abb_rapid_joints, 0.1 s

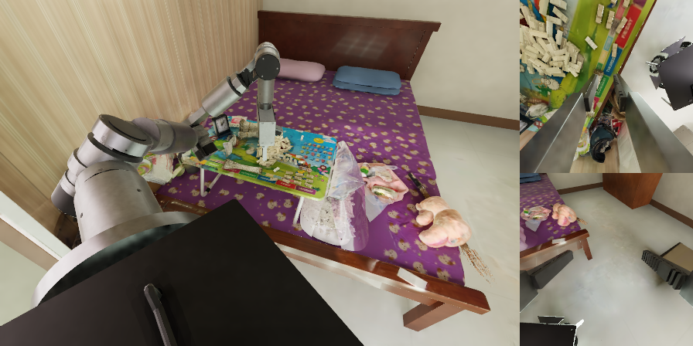R joints 79 -68 -61 -148 36 87 3, 406 -391 92, 81 2 -59, 4 -100 1, 92. L joints -132 -52 111 -109 -58 129 -3, 484 500 104, 0 0 -100, -55 -83 0, 21. Torso joints 388. Base. Head 52 44. Camera 119 43 580, 43 58 -69, 80 -60 0
T_ROB_R: MoveAbsJ [79.1,-68.0,-61.4,-148.0,36.3,87.2,2.8], vmax, fine, tool0;
T_ROB_R: g_MoveTo 92.0;
T_ROB_L: MoveAbsJ [-132.1,-52.0,111.0,-108.6,-58.5,128.7,-2.7], vmax, fine, tool0;
T_ROB_L: g_MoveTo 20.7;
Set_torso [388.4];
Set_base [0.0,0.0,0.0];
Set_head [52.0,44.0];

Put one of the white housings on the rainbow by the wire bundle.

T_ROB_L: g_MoveTo 20.5;
Set_base [9.2,4.7,-1.1];
Set_head [51.9,44.0];
